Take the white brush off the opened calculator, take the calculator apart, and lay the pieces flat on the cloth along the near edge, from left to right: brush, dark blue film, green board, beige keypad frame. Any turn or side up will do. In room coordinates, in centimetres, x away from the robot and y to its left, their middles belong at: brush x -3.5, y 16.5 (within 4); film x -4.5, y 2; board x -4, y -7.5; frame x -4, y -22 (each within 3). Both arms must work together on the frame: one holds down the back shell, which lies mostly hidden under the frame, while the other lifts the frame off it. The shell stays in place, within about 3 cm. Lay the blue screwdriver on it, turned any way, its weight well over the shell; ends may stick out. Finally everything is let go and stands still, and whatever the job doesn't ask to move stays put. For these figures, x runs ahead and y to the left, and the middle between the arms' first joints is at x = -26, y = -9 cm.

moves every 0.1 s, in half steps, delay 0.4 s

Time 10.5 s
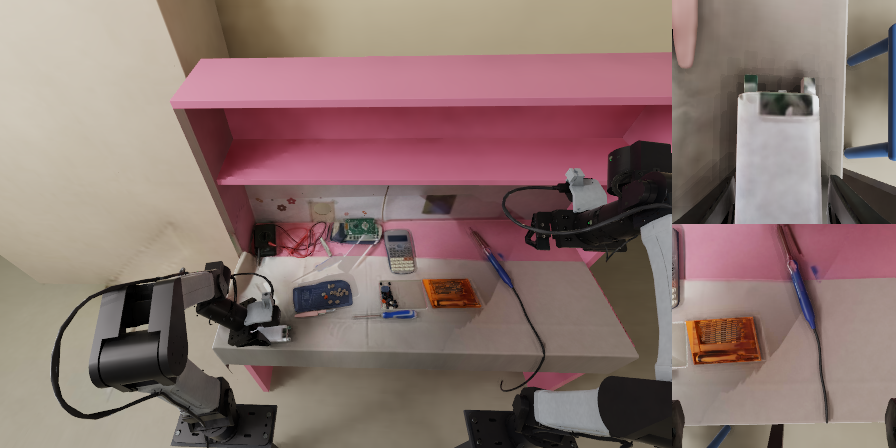C548 R604627348500589546600502496098 L453698331555583497506492401044

L500490510505500497524
L502492508503500497524
L503494503502500500512
hold
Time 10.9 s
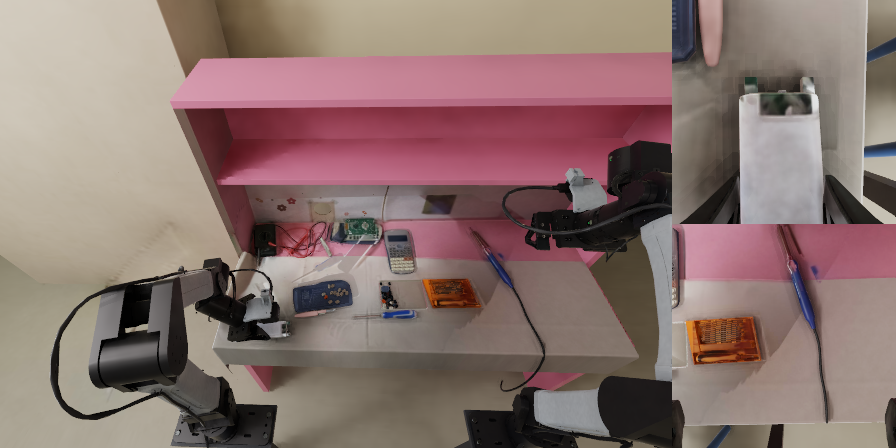C548 R604627348500589546600502496098 L452698334555584500507496400041

hold
hold
hold
hold
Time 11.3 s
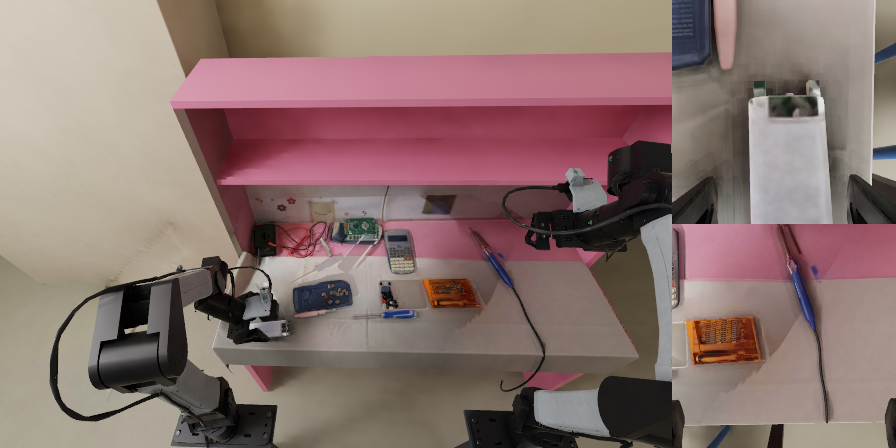C548 R604627348500589546600502496098 L452697335555583502507498400065

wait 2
L500494502504500499500
L501484506508500498500
L501462506511500495500
L503442505513500495500
L509432510513500495500
L514430515514500497500
L539454523506500499505
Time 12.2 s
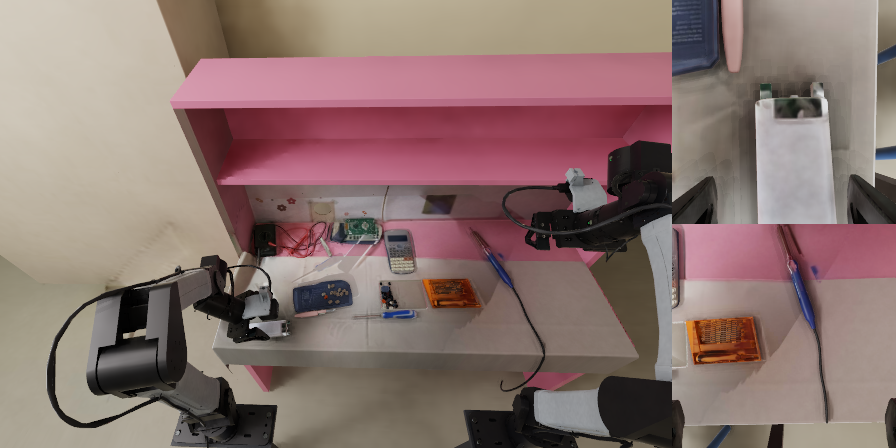C548 R604627348500589546600502496098 L452696336555583504507500400065

L563476530498498500505
L595496540488494503509
L608506554483488506508
L620518559478482510511
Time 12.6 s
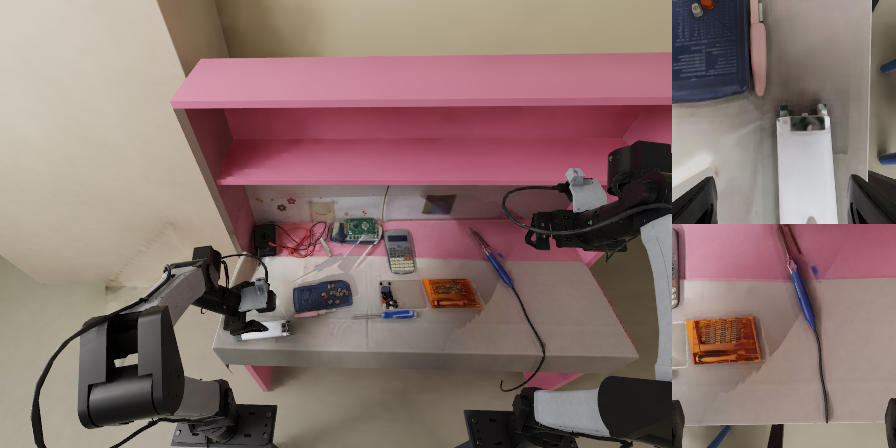C548 R604627348500589546600502496098 L453684338557582511507508401066

L623524562476478512508
L621526563477476514513
L615526564479476515510
L592540553483478515505
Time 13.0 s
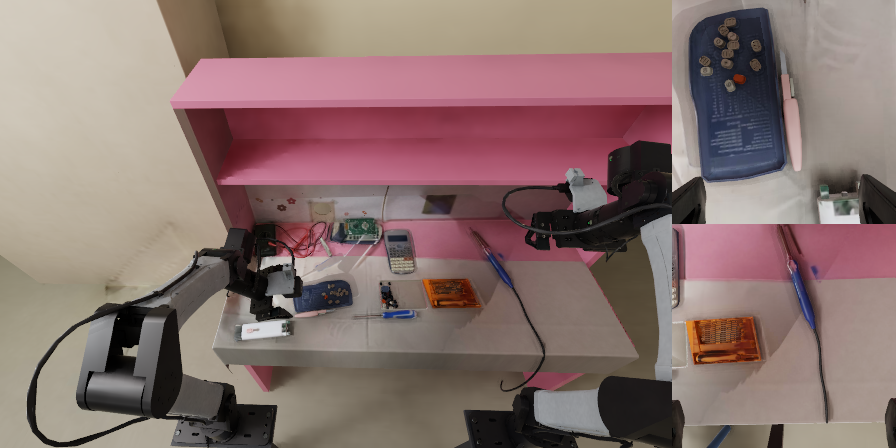C548 R604627348500589546600502496098 L470681346557581510503511401078

L571550546489482513500
L533564525490486511500
L511568512494490510500
L499564502494494508500
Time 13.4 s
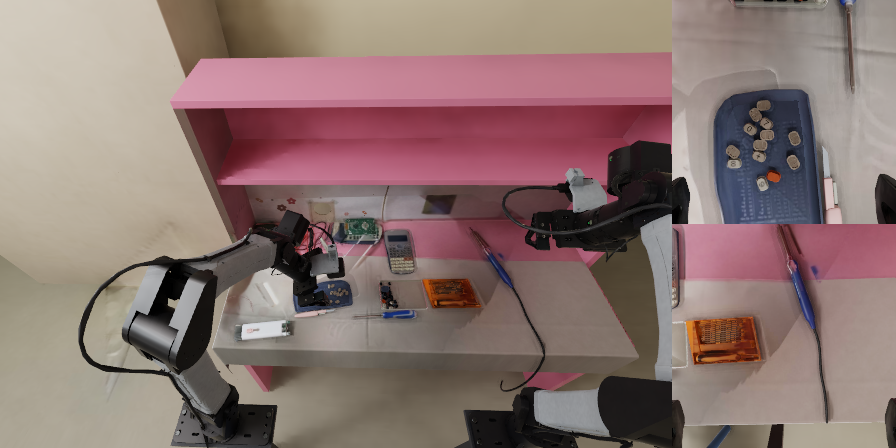C548 R604627348500589546600502496098 L492682357553584506507502400093

L494566491494496508500
L489570482492498510500
L488570478490498511500
L488560478490498511500
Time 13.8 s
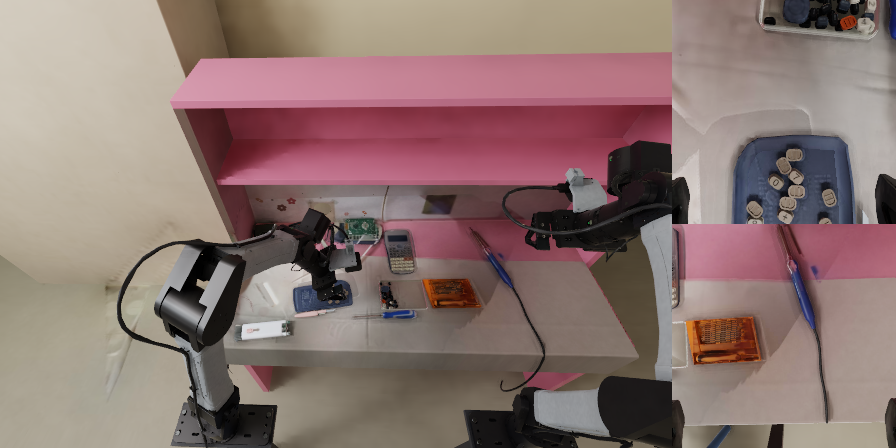C548 R604627348500589546600502496098 L500688363552585508513501401093

L488550478490500511500
L488542478492500510500
L491540480492500508500
L491540480492500508500
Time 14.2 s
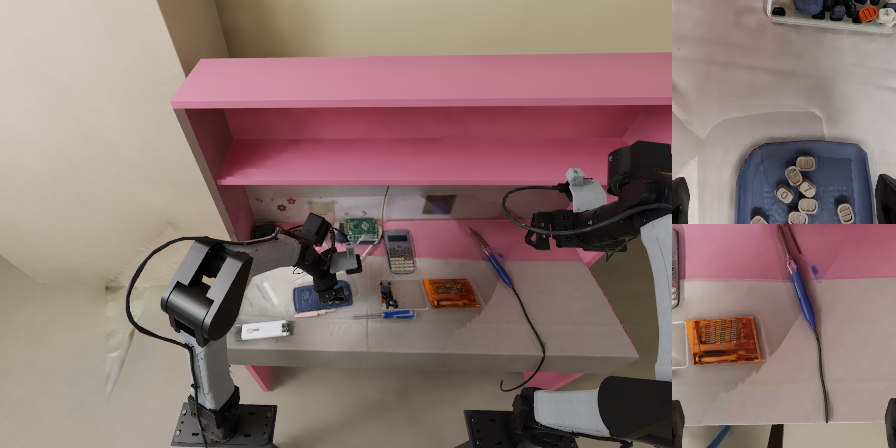C548 R604627348500589546600502496098 L500692364552585509514502401093

L491540480492500508500
L492532483494500508500
L496518491497500505500
L498506499
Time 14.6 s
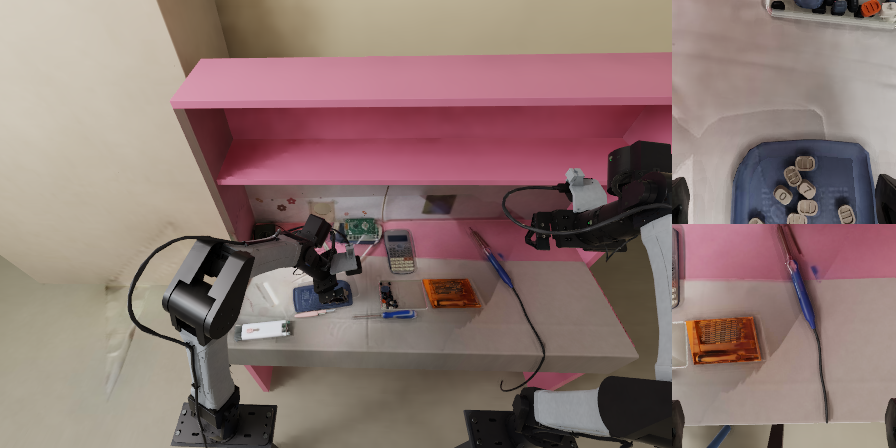C548 R604627348500589546600502496098 L500694363552585508514501401093

hold
hold
hold
L500502498
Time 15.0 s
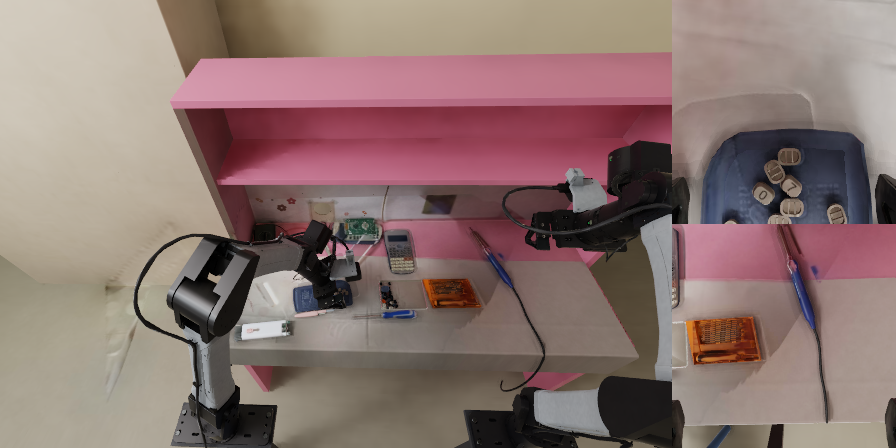C548 R604627348500589546600502496098 L499698361549587505514498401093

L500502498
L500502500500500500495
L500500500500500500495
L500500500500500500494
L500500500500500500494
L500500500500500500494
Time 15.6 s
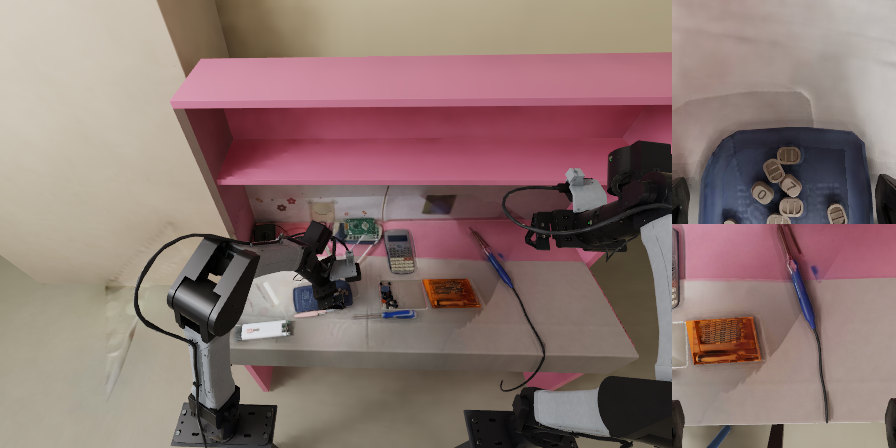C548 R604627348500589546600502496098 L499698361549587506514498401092

L500500500500500500494
L500500500500500500494
L500500500500500500494
L500500500500500500495
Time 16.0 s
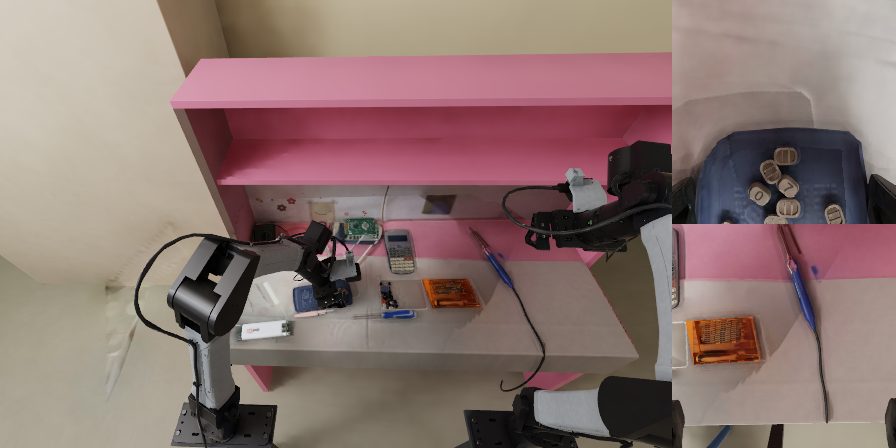C548 R604627348500589546600502496098 L499698361549587506514498401084

L500500500500500500507
L506500507500498500500
L510500514500494500500
L514498523500492500500
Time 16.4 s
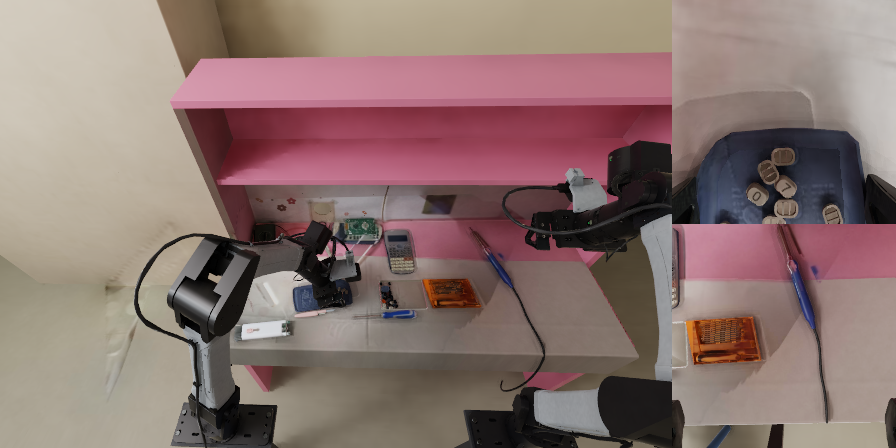C548 R604627348500589546600502496098 L499698361549587506514498401082

L518498531500490500500
L519498534500490502500
L518498533500490502500
L513498526500492502500
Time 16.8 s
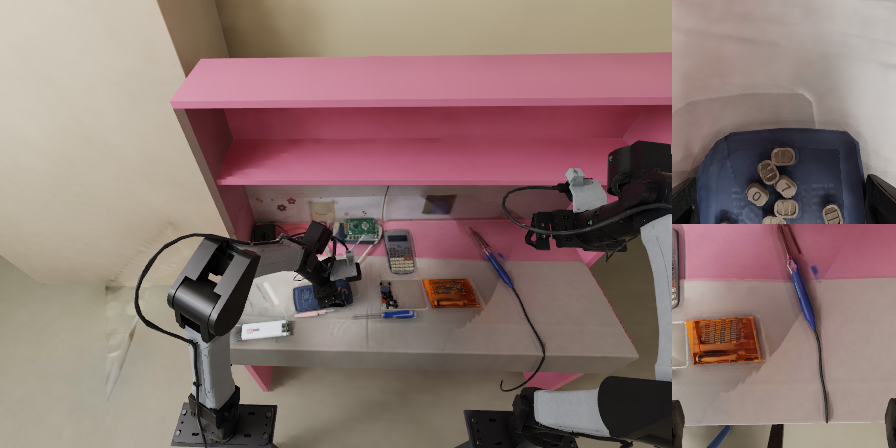C548 R604627348500589546600502496098 L499698362549587506515498401082

L506498517500494502500
L503500512
L503500512
L503500512
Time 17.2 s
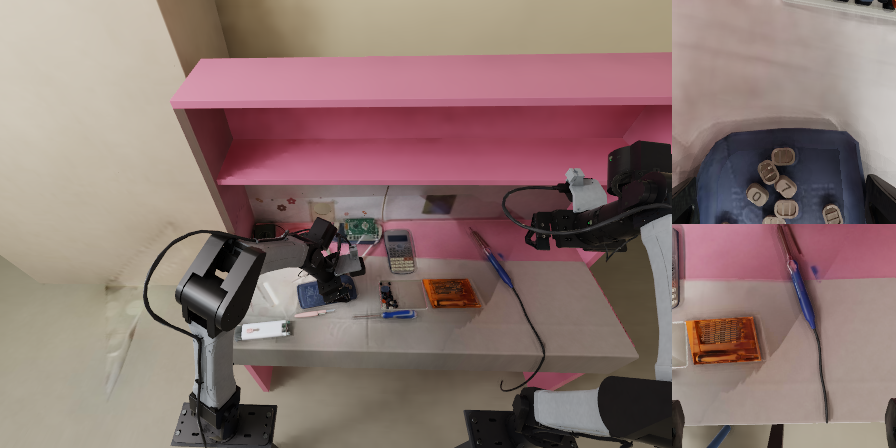C548 R604627348500589546600502496098 L501698365549587507519498402082

L503500512
L500500508
L499500504
hold
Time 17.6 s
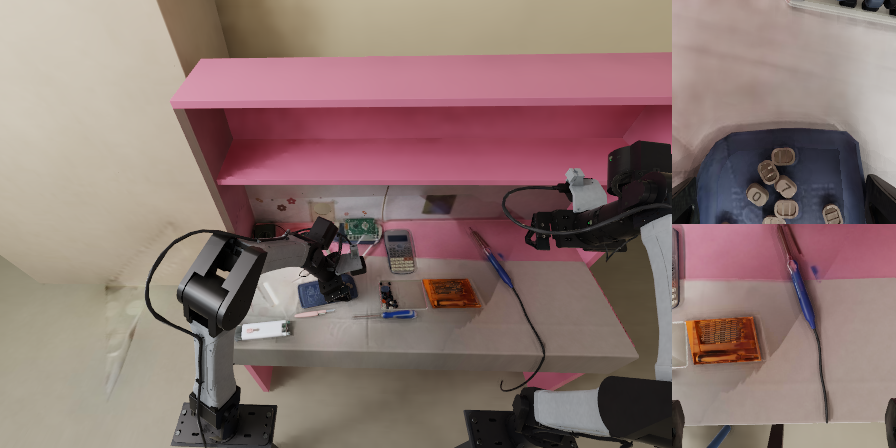C548 R604627348500589546600502496098 L502698366548587508520498402082

hold
hold
hold
L498500500500500500514
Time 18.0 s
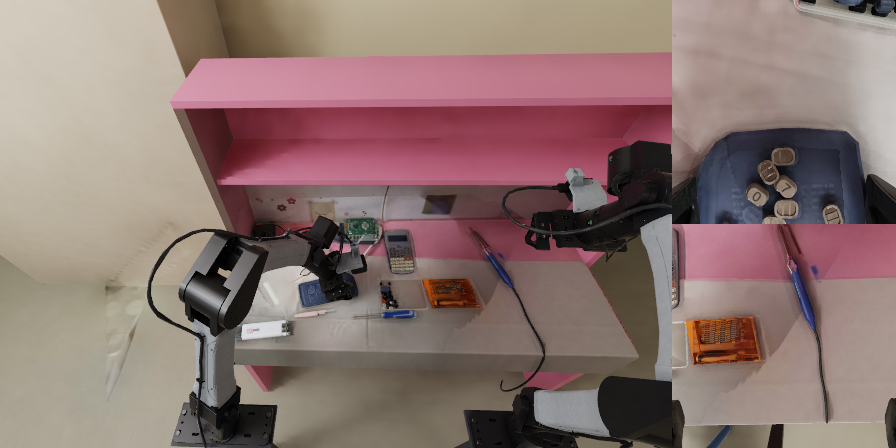C548 R604627348500589546600502496098 L502698367548587509521498402082

hold
L500496500502500500496
L502492501501502498494
L504492499501502498494
L504492499
L504492499
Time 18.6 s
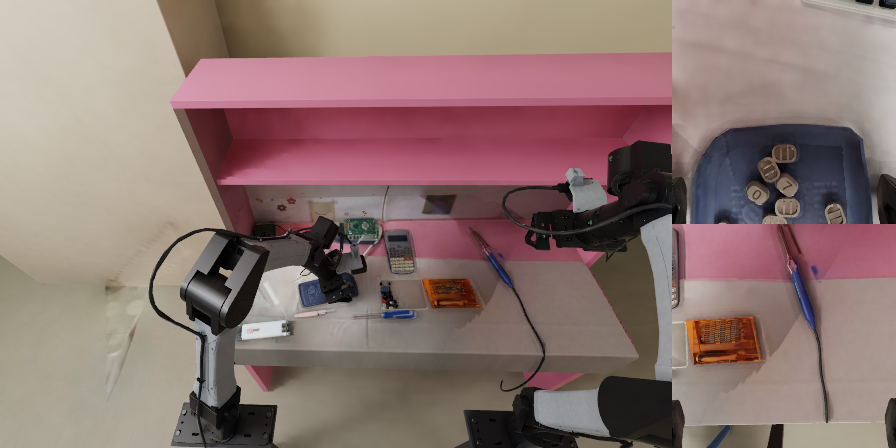C548 R604627348500589546600502496098 L502699367547588509522498402092

L504492499
L504492499
L504494499
L504494499501502496507
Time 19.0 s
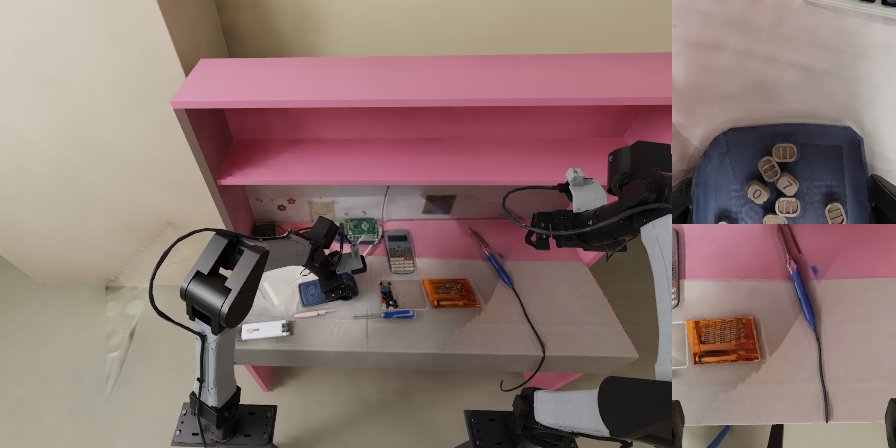C548 R604627348500589546600502496098 L502699367546588509522498402084

L502494500501500498507
L502494500
L500494500
L500494500
L500496500
L500496500500500498506
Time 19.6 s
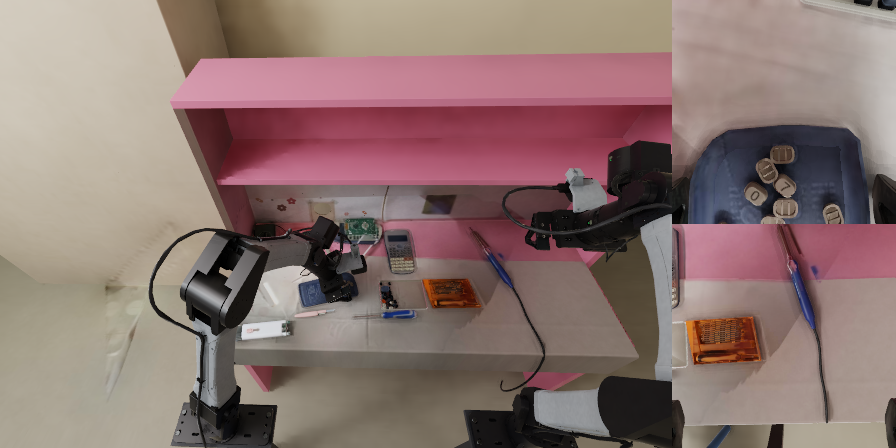C548 R604627348500589546600502496098 L502699367547588509522498402090

L500498498500500500506
hold
hold
hold
L498504499
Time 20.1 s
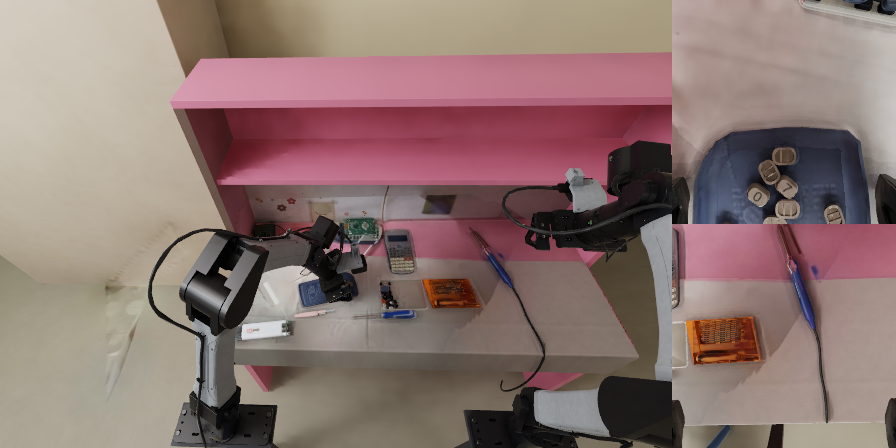C548 R604627348500589546600502496098 L502699367548587509521498402094

L500494500500500500500
L500486502503500497500
L503466503505500495500
L503452503507500494500
L503444503507500494500
L503442503507500494500
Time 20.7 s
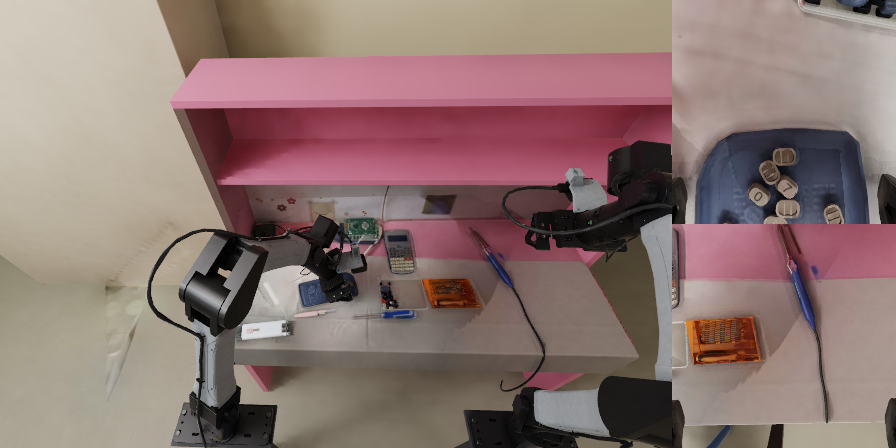C548 R604627348500589546600502496098 L502698367548587510521499402095

L505448513506500492500
L510450522508500492500
L516462548507502486500
L521468569506504482500
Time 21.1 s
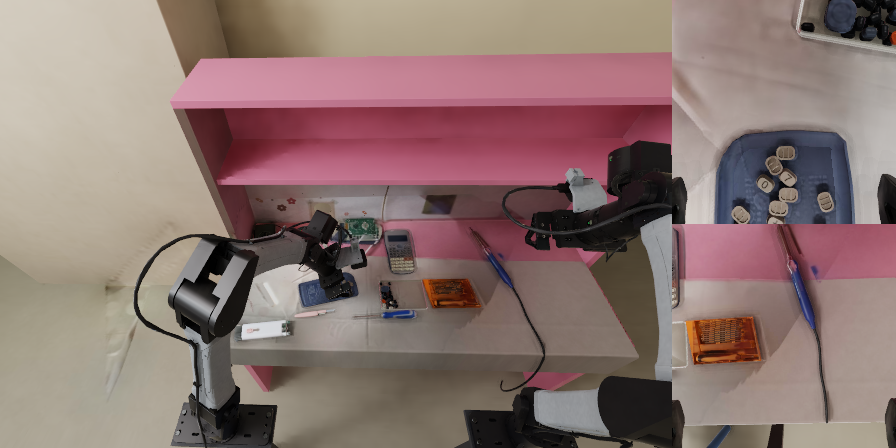C548 R604627348500589546600502496098 L503691367550586513521502402095

L530480596505508478495
L528508611499510478495
L529526616496512476494
L531526618498512474494
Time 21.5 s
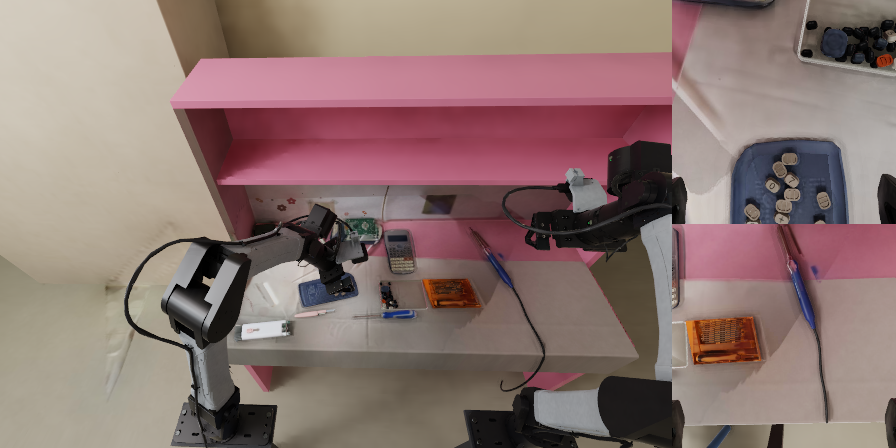C548 R604627348500589546600502496098 L504686368553584514521504402095

L531522610499510480494
L529520600497508488500
L522522581499504494500
L514522566
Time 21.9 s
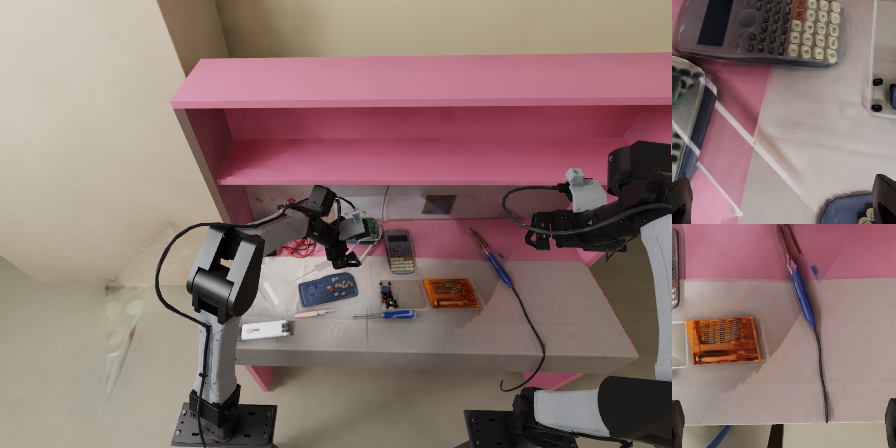C548 R604627348500589546600502496098 L510683387564575515518504402089

L501524545
L496526534
L491526523
L490528517
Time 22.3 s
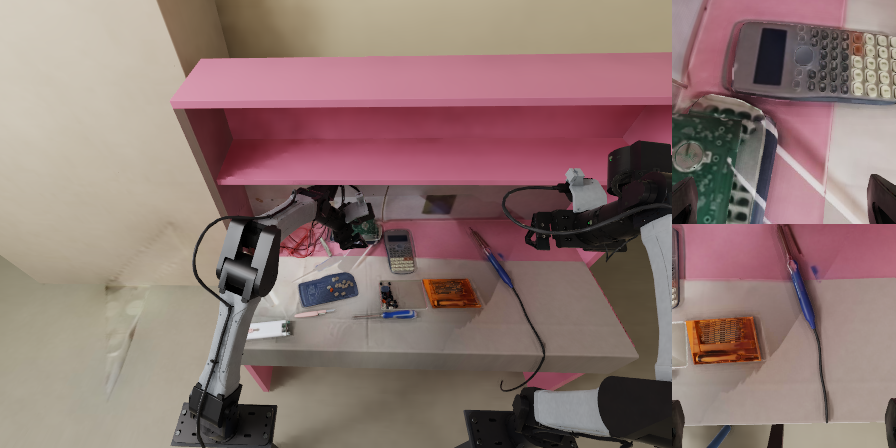C548 R604627348500589546600502496098 L516683401569571512515503401085

L489528515
L489528515
L489528515
L488526511
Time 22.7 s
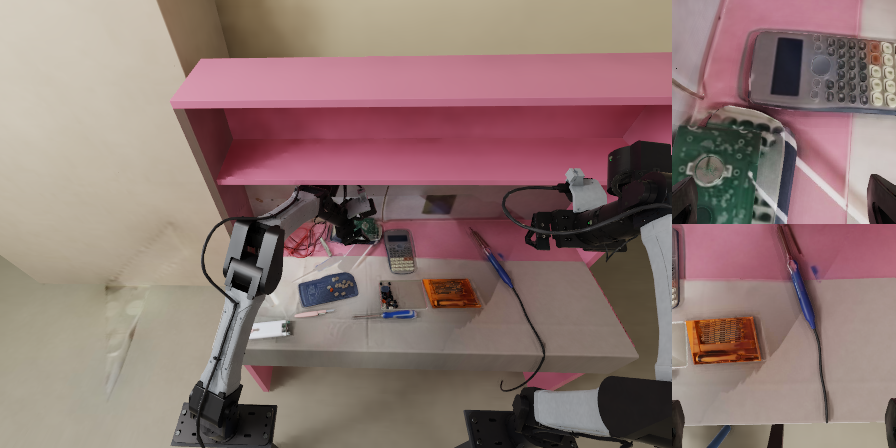C548 R604627348500589546600502496098 L517683405570570513514504401085

L493514506
L499502504
L502494501
hold
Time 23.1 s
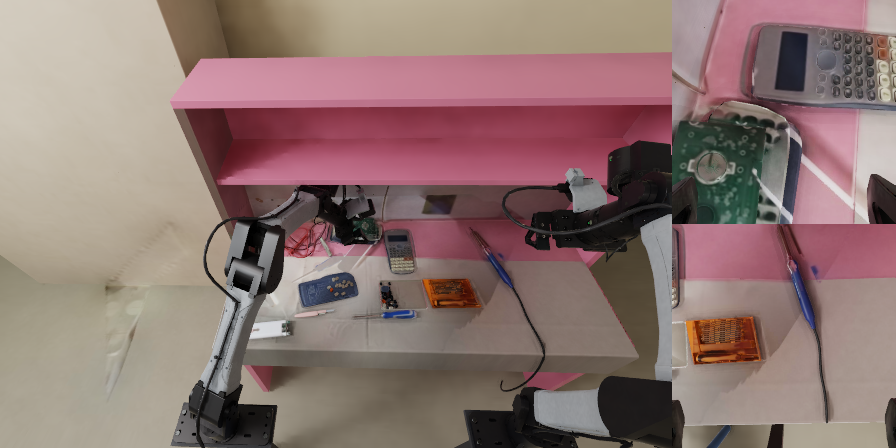C548 R604627348500589546600502496098 L516686406570570512515503401085

hold
hold
L499510502
L498520507
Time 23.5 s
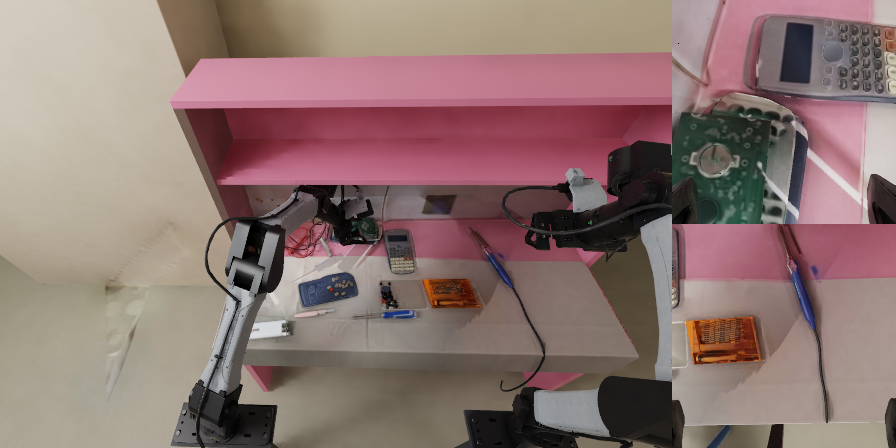C548 R604627348500589546600502496098 L516687407570570512515503401085

L496530509
L495536514
L497530513
L499524511
L500518506
L499518502
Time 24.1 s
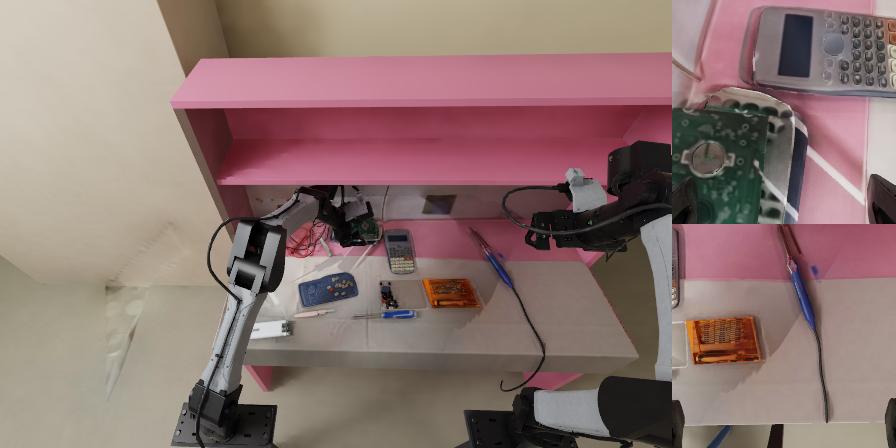C548 R604627348500589546600502496098 L516690407570571511514501401085

L496520499
L494522493
L496522484
L498522476
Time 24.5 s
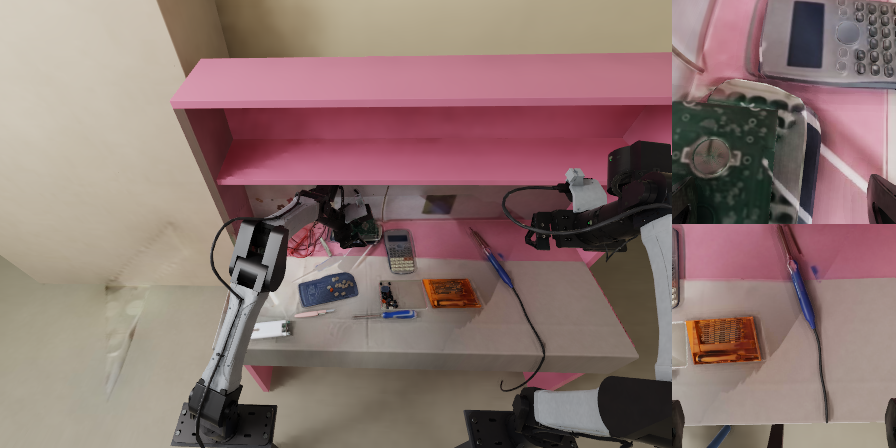C548 R604627348500589546600502496098 L516692409570570512514503401085

L498518466
L498512457493498504500
L497512455491498504500
L498512457491498504500
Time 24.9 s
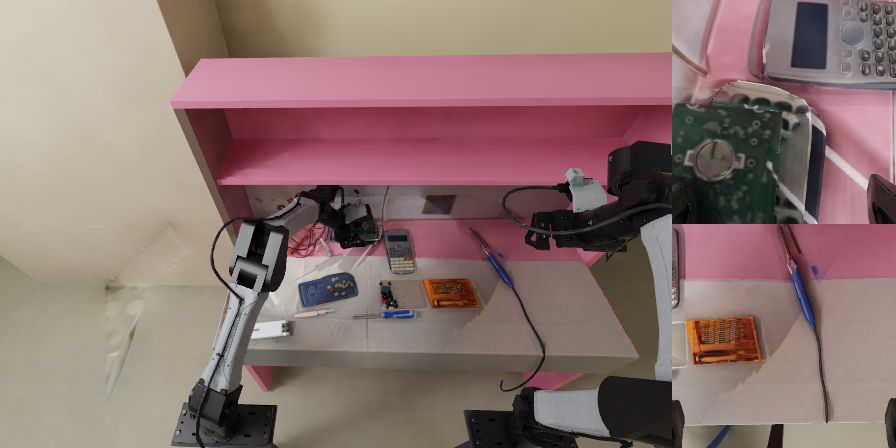C548 R604627348500589546600502496098 L516693409571569513514505401085

L502510465493496506500
L502510468493496506500
L503510472491496506500
L502510475491496506500
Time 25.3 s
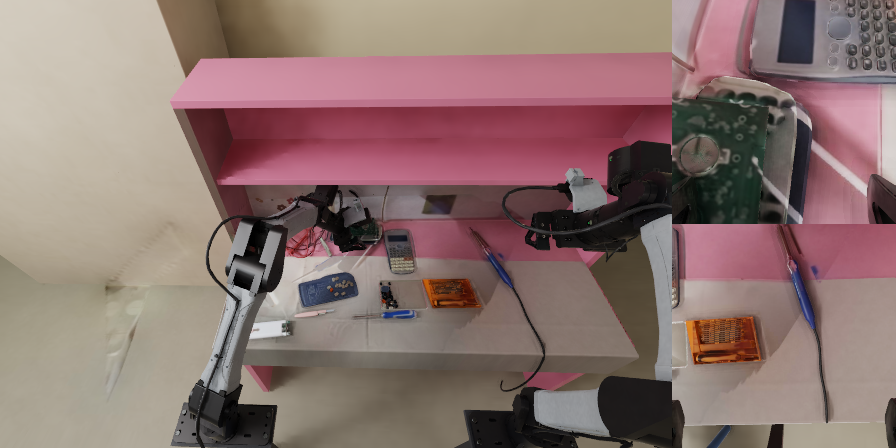C548 R604627348500589546600502496098 L516694406572568513514505401085

L502508477491496506500
L502510477491496506500
L503510481493496506500
L502508485495498503500
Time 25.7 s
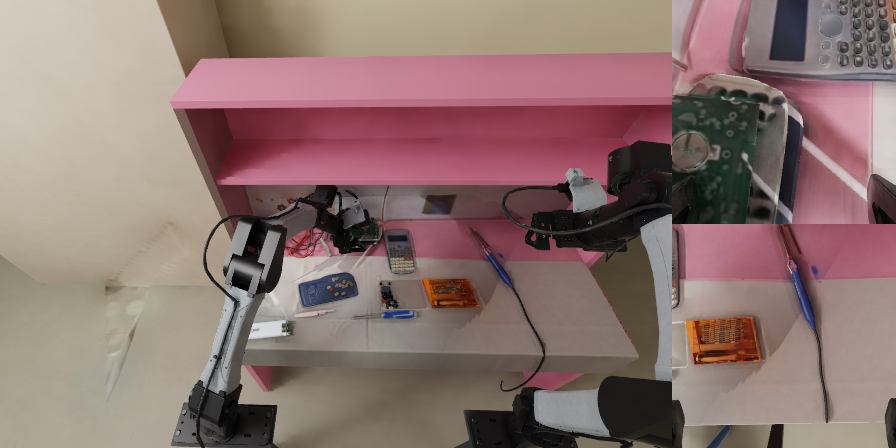C548 R604627348500589546600502496098 L515694405572568514513506401085

L500508492
L497508497
L498508499
L498506499
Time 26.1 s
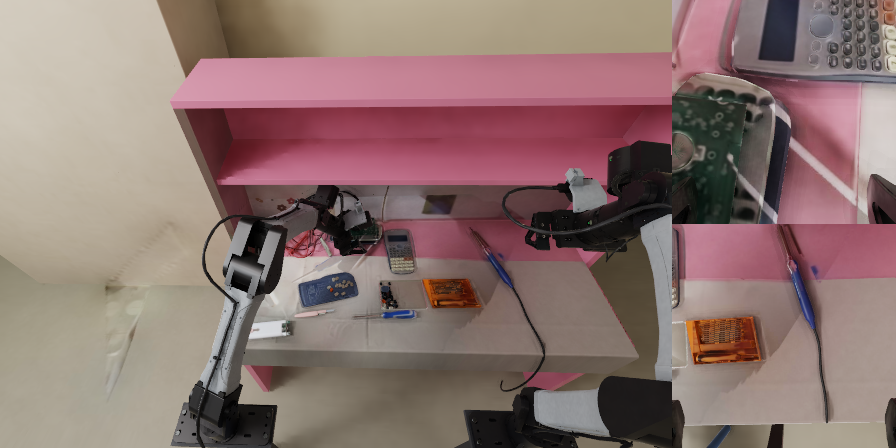C548 R604627348500589546600502496098 L516694403571569513514504401085

L498506499
L498506499
L498506499
L498506499
L498506499
L498506499
L500506498
L498506499
L500498500
L500488502502500500500
L501476504505500497500
L503466505507500496500
L502458508507500496500
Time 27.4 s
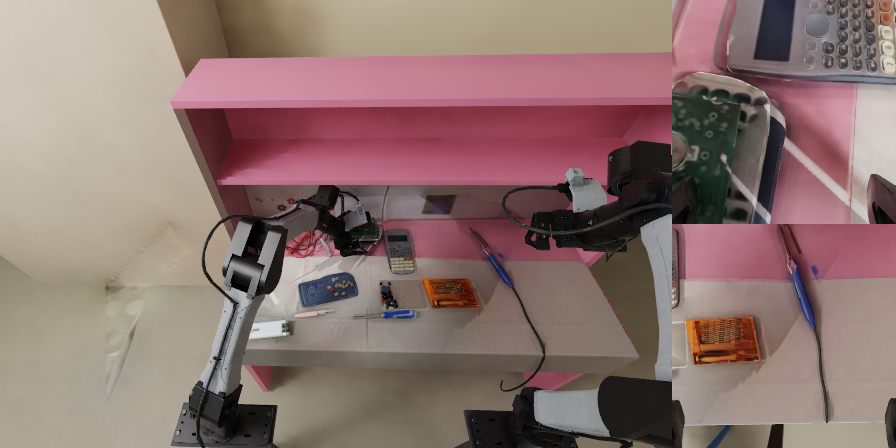C548 R604627348500589546600502496098 L516694403571570513515503401085

L503448512509498494500
L493448529509488494500
L483450541504476493500
L472452561504466493500
L461456574503458495500
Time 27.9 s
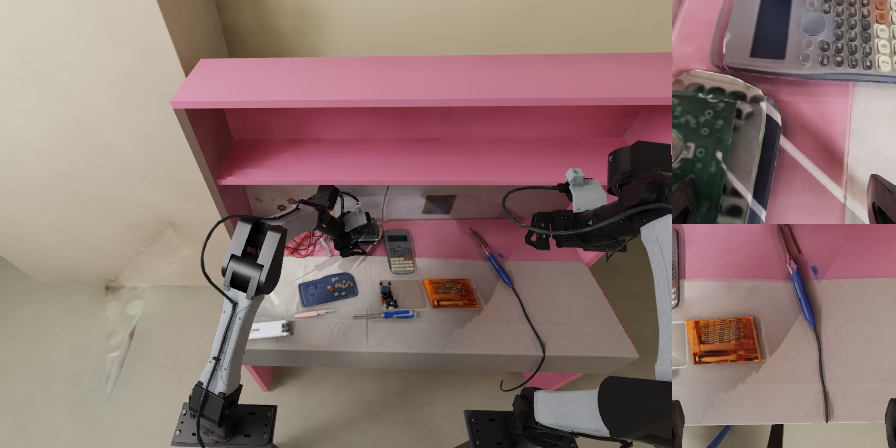C548 R604627348500589546600502496098 L516694402570570512515503401085

L450458582503452495500
L440458589501448496500
L445466578501454496500
L455472567503464497500
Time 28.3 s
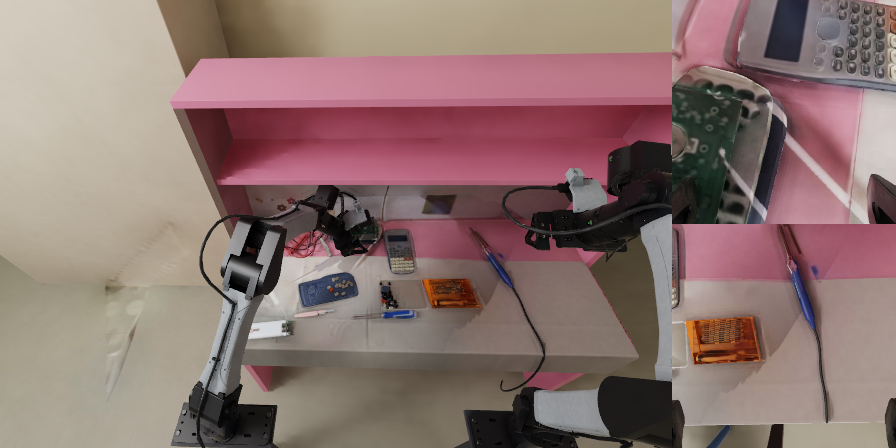C548 R604627348500589546600502496098 L515694404570570516523499403085

L461484557506472499500
L465494548508480500500
L467504543508484500500
L473512533506490500500
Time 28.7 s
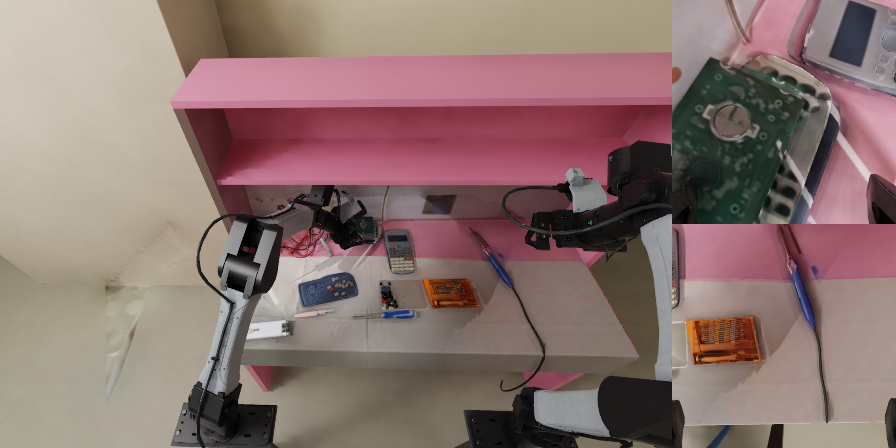C548 R604627348500589546600502496098 L511692410567569526541495409084

L476510527504492501500
L476510527504492501500
L476510527504492501500
L475510525502492501500
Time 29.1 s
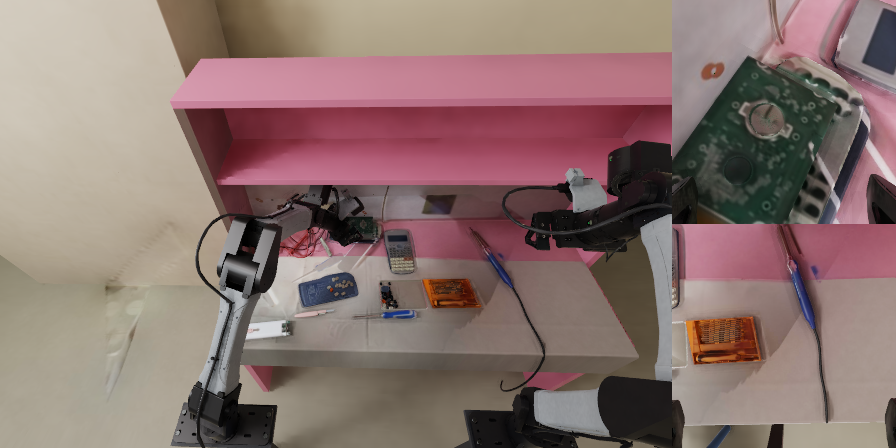C548 R604627348500589546600502496098 L510692414566568532547496412084

L475510525502492501500
L475510525502494501500
L477510522502494501500
L482510517
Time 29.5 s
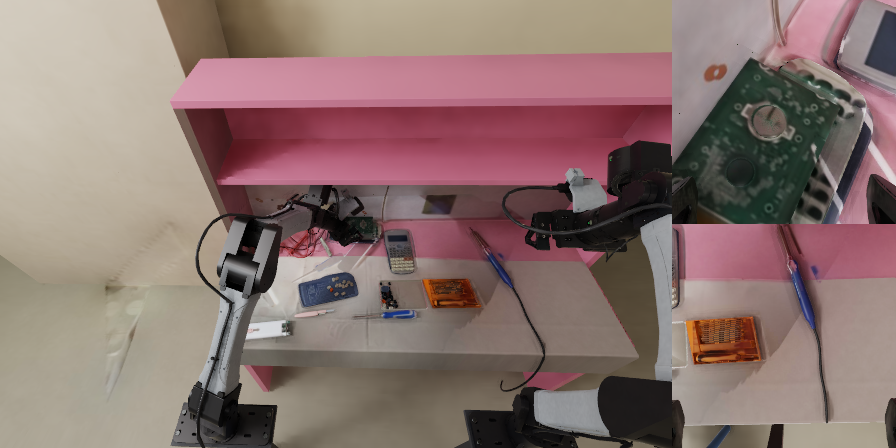C548 R604627348500589546600502496098 L510692414566568533547497412084

L489510513
L498506507
L505496503
L509486504
